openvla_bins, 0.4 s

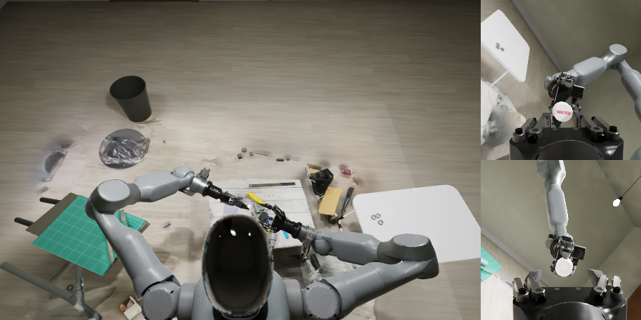R 65 213 1162, -91 -41 5, 39 -89 -25, 73. L 26 197 1165, 90 43 -5, -4 -4 -100, 30. Camera 1413, -1 -55 -84

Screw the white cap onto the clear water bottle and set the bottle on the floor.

129 138 157 78 135 136 255 108 119 148 173 116 174 0
